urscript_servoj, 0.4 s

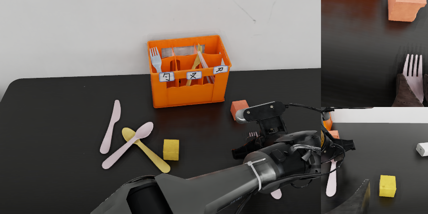R joints -5 -1 2 -3 24 1, 170 -317 126, 92 -11 -38, -10 -99 5, 100. L joints -63 150 -133 37 63 -89, 362 -171 14, 60 -3 -80, 11 -99 12, 24. Camera 18 38 558, 66 2 -75, -1 -100 -4
servoj([-0.0839, -0.0167, 0.0275, -0.0446, 0.4271, 0.0181]) # right
rq_move(0) # right
servoj([-1.0995, 2.6097, -2.3194, 0.6523, 1.0919, -1.5546]) # left
rq_move(193) # left

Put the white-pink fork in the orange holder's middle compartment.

servoj([-1.2175, 2.4770, -2.0436, 0.7121, 1.0406, -1.7450]) # left
rq_move(204) # left
